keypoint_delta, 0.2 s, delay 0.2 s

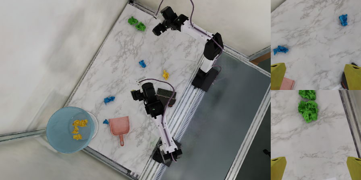R 161 1194 616, -36 87 34, 69 0 73, 88. L 30 1090 161, -32 80 51, 92 12 38, 81. Camera 1344, 0 99 14, 100 0 0

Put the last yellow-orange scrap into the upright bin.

R500502499499500497505500503 L575580576546528437542536483
